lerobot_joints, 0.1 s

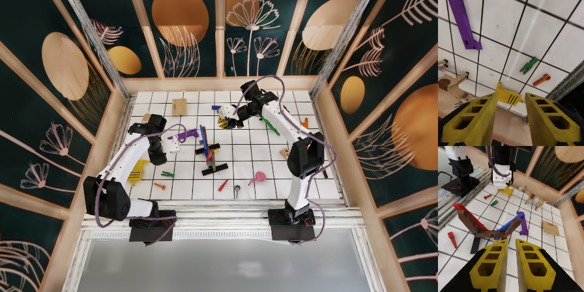R joints 26 108 101 -55 -53 -77, 342 0 244, -7 84 -54, 91 27 30, 10. L joints -12 77 64 -69 -7 58, 244 276 144, 15 10 -98, -92 -34 -18, 38. Camera -182 3 951, 51 1 -86, -1 -100 -1
{"right_j1.pos": 26.4, "right_j2.pos": 108.5, "right_j3.pos": 101.3, "right_j4.pos": -54.6, "right_j5.pos": -52.5, "right_j6.pos": -76.9, "right_grip.pos": 10, "left_j1.pos": -11.9, "left_j2.pos": 77.2, "left_j3.pos": 63.8, "left_j4.pos": -69.1, "left_j5.pos": -7.4, "left_j6.pos": 57.8, "left_grip.pos": 41}

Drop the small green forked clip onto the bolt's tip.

{"right_j1.pos": 20.4, "right_j2.pos": 120.0, "right_j3.pos": 98.4, "right_j4.pos": -62.8, "right_j5.pos": -64.6, "right_j6.pos": -91.1, "right_grip.pos": 10, "left_j1.pos": -21.0, "left_j2.pos": 80.3, "left_j3.pos": 56.8, "left_j4.pos": -64.5, "left_j5.pos": -10.7, "left_j6.pos": 72.8, "left_grip.pos": 41}
